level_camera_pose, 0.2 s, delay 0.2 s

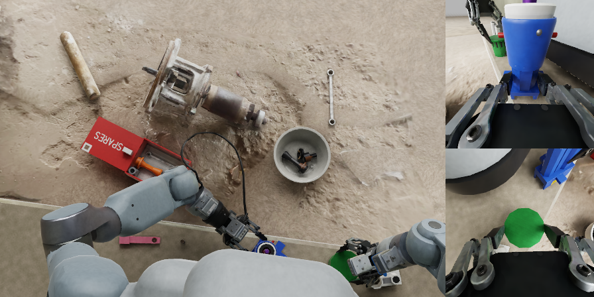R 321 1383 -22, -42 89 -17, -38 0 93, 80. L 111 1391 14, 75 35 -56, -60 0 -80, 44. Camera 1551, 0 98 21, 100 0 0
R580846244458589483462500593080 L528848254575535444440500420044

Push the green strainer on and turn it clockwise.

R577834247459589479456501590039 L528848254575535444441500420000
